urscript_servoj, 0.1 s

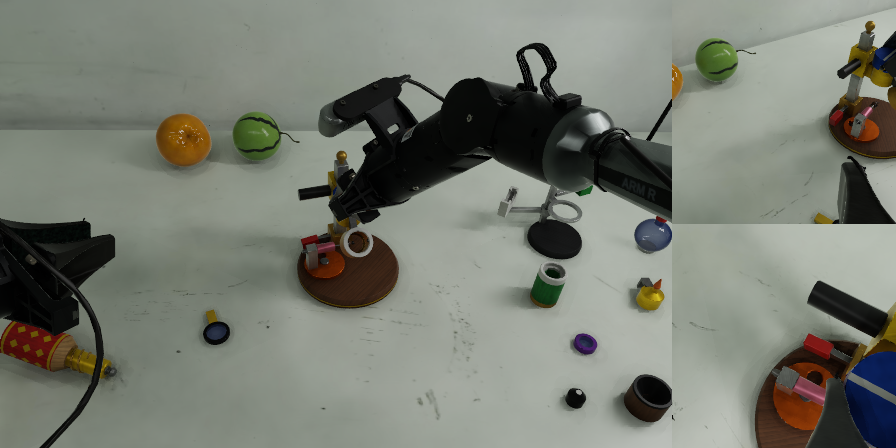R joints 25 128 -106 20 36 -32, 509 -2 123, 47 46 -75, 70 -71 1, 37. L joints 15 77 -33 75 -48 -51, 355 224 200, 78 -54 -31, -56 -83 1, 25. Camera 18 28 527, 74 -2 -67, -1 -100 1
servoj([0.4433, 2.2269, -1.8547, 0.3571, 0.6254, -0.5567]) # right
rq_move(159) # right
servoj([0.2600, 1.3471, -0.5701, 1.3167, -0.8409, -0.8903]) # left
rq_move(192) # left

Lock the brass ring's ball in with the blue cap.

servoj([0.4419, 2.2243, -1.8323, 0.3782, 0.5985, -0.5803]) # right
rq_move(255) # right
rq_move(193) # left
